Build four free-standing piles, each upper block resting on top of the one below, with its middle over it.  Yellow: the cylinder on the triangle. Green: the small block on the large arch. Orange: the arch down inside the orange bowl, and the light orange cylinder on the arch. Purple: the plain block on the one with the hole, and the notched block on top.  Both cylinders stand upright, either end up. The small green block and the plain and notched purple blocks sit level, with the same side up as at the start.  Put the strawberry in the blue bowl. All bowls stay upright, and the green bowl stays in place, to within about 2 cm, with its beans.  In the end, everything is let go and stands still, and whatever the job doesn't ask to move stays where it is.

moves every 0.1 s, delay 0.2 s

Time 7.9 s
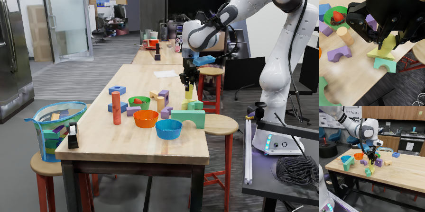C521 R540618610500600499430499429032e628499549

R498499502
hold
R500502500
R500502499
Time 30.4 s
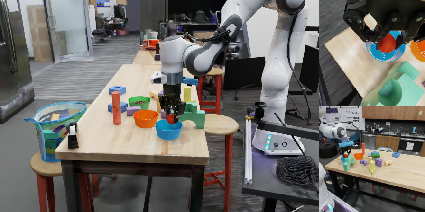C521 R515627531503600503570500429044e615500541

R491490491498498502490
R496494494
R499498498
R502500500
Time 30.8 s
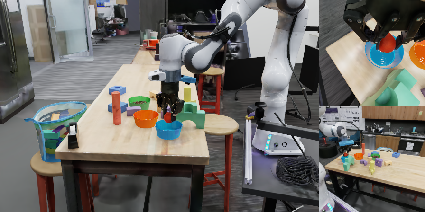C521 R511624529500600500572500431044e615500541

R502501501
R502501501
R502501501
R502501501
R502501501
R502501501
R502501501
R502500501
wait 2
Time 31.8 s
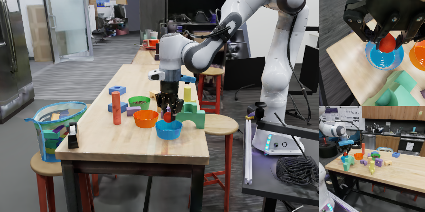C521 R511624528500600500572500431044e615500540

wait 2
R500507501
R500515501
R499524502
R496533501
R494535501
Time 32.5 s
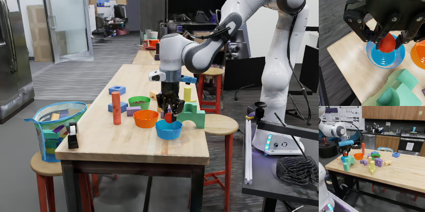C521 R513626529501600500572499431044e614501541

R493535500
R492529499
R492523499
R492517498
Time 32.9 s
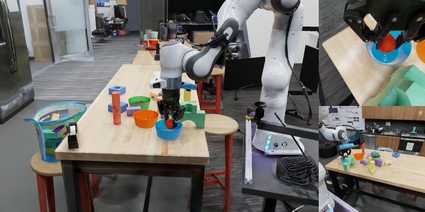C521 R514634529502600500572499431044e609501543

R492513498
R492510499
R492508499
R493507499
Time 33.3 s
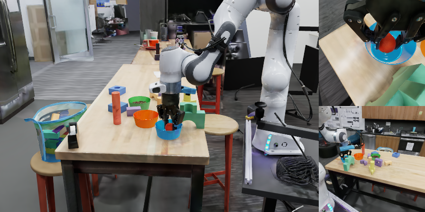C521 R513637529502600500572498431044e606502544

R493507499
R493506499
R493506499
R495506499500501501518
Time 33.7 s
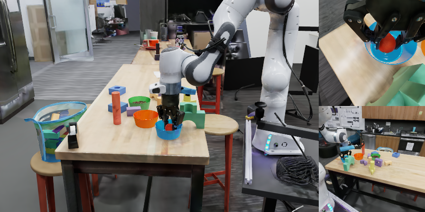C521 R513638529502600500572499431044e605502545

R496505499500501501518
R498502499500500500518
R498500499500500500511
R499498499
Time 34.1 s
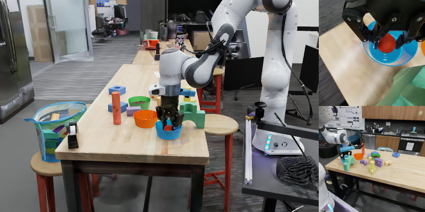C521 R512639529501600501572500430060e604502546

R498498500
R499498500
hold
hold
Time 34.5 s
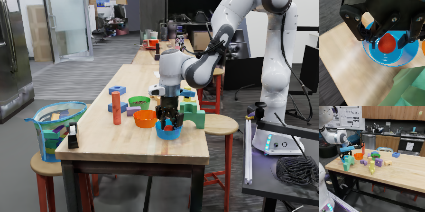C521 R511639529500600500572500431062e603503546

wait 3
R501494500
R501488500
R501468501
R502449502
R501440513501495499525
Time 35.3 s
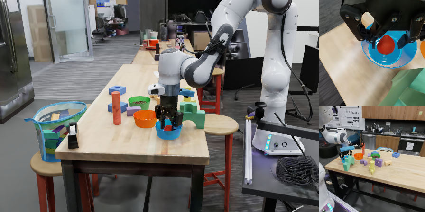C521 R510638529500600501572500430062e605502545

R500439524501490499525
R494456547503481497522
R488475565503474495513
R477490576505469494500
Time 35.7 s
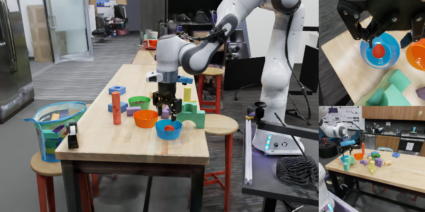C521 R509622534501600504576502435085e611501543

R468499581506465493500
R456504575506464493500
R447506570506463493500
R438512563506463494500
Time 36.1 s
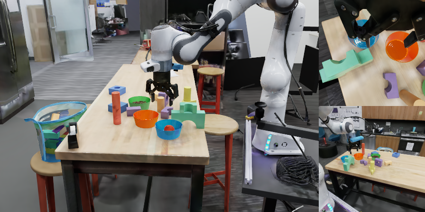C521 R501618559502599514592503462088e608502547

R431518559507462495500
R430534550506465496500
R429547542505468497500
R443547528503476498500
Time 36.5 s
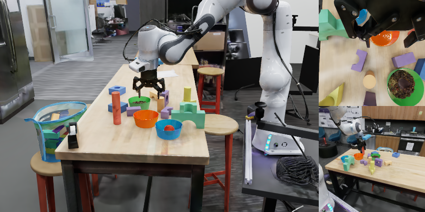C521 R484620578499597524600502496088e594507557

R457541516501483499500
R473526506500489499500
R483512500500493500500
R489503497500495500500
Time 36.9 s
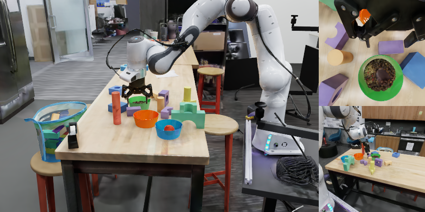C521 R472632586497596526599500514088e582515565

R493501497500495500500
R496501497500496500500
R497503498500496499500
R498503498
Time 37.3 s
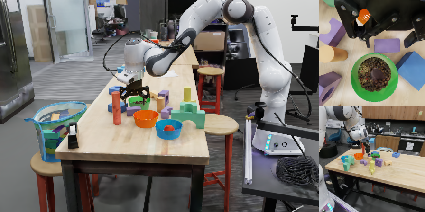C521 R470632586496596526599500516088e579516566

R498503498
R498502499
R499502499
hold
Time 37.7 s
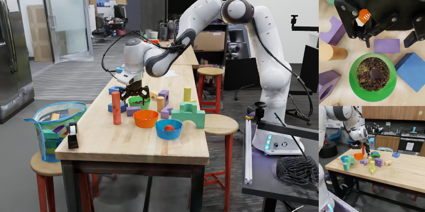C521 R469633586496596527598499519088e579517565

hold
hold
hold
hold
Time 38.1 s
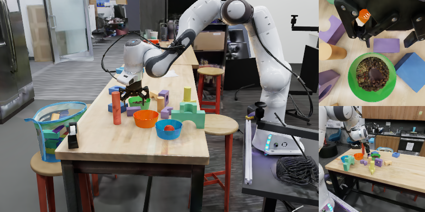C521 R469633586496596527598499519088e578517566

R500505499
R500510499
R500516500
R500521500
R500521501
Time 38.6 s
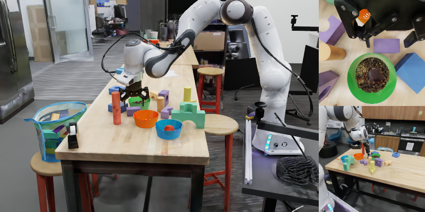C521 R469635585496597526598499519088e578518566

R500519501
R500513501
R499508502
R499504503502501501460
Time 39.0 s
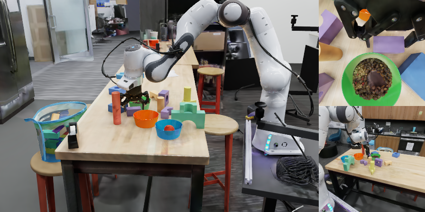C521 R469641585496597524598499519088e576519567

R499502503502501501460
R499501503503501501460
R499501503503501501460
R500501503503501501460
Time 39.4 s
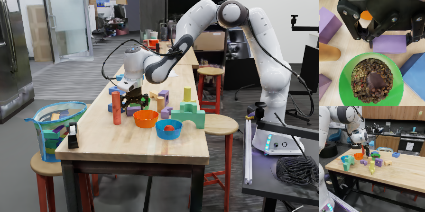C521 R469642585496597523598499519065e575520567

R500501503503501501460
R500501502502501501460
hold
hold
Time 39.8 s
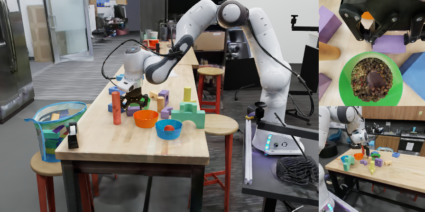C521 R469642585496597525598500519065e575520567

hold
hold
hold
R502495500
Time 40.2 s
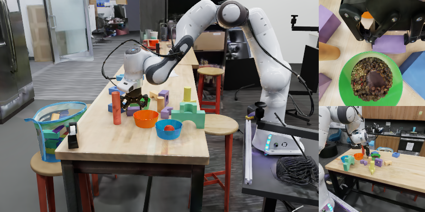C521 R468642586495597526598500518065e575520567

R502489500
R502469500
R502448500
R505428501500503499490
R511416502499506498490
R523422511498521498490
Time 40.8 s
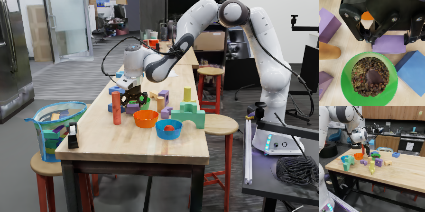C521 R467634586494596527599502517065e578518566

R534435519497535498490
R545459529497552498490
R551479535497563498490
R553492537497570498490
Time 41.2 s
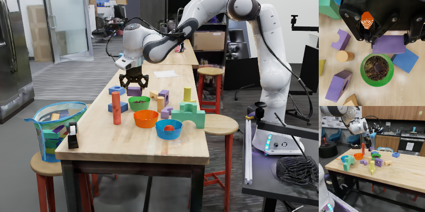C521 R473613592501596528599503488065e585512563

R553497537496573499490
R551496536496574499490
R550495535496574500490
R548494533496574500490
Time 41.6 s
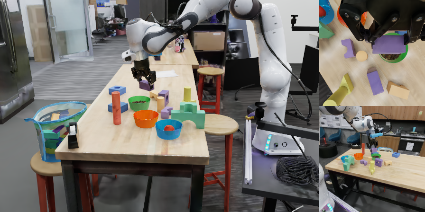C521 R489613606518596520566503425065e587511565

R547494531496573500490
R541500524496563499490
R534505518496553499490
R522510505496535499490
